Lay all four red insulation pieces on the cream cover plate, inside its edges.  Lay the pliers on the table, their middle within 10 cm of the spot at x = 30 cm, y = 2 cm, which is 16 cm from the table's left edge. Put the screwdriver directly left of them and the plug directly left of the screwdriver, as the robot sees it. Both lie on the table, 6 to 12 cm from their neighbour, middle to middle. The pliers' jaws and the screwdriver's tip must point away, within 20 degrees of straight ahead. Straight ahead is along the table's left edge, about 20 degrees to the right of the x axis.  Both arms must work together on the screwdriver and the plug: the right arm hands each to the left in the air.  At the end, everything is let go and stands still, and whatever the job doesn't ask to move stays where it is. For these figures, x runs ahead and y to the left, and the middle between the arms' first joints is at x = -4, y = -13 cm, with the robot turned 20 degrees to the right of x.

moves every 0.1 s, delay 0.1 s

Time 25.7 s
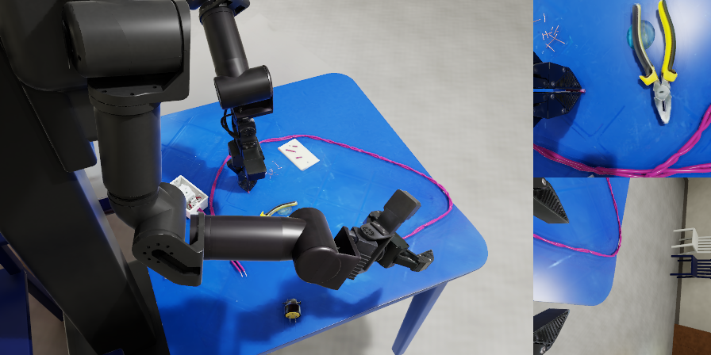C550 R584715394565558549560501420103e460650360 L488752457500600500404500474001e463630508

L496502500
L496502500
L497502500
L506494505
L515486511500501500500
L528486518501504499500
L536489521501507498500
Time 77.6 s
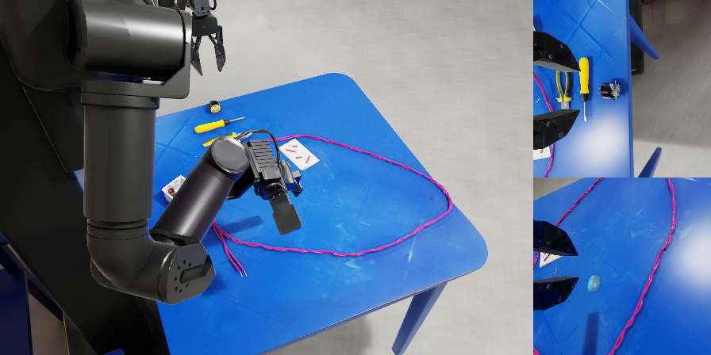C550 R515719425523588541409535478029e458638333 L460718540510595471595500532052e381622529

hold
hold
hold
hold
hold
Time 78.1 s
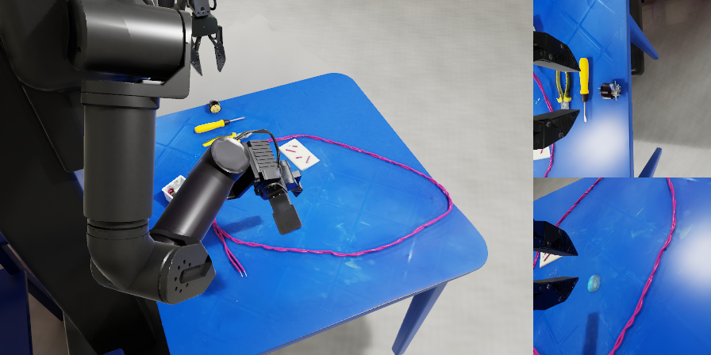C550 R515719425523588541409535478029e458638333 L460718540510595471595500532052e381622529

done
